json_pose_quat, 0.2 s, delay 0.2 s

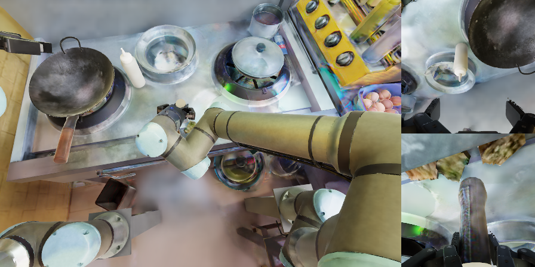R 427 42 151, 68 -21 -70, 29 96 -1, 41. L 498 380 427, 60 -30 -74, 45 89 0, 88. Camera 74 12 774, 35 -5 -94, -13 -99 0
{"right": {"position": [0.427, 0.042, 0.151], "rotation": [0.382, 0.136, 0.912, -0.060], "gripper": 0.041}, "left": {"position": [0.498, 0.380, 0.427], "rotation": [0.349, 0.218, 0.907, -0.084], "gripper": 0.088}}

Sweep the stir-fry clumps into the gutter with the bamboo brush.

{"right": {"position": [0.429, 0.042, 0.158], "rotation": [0.378, 0.139, 0.913, -0.059], "gripper": 0.001}}
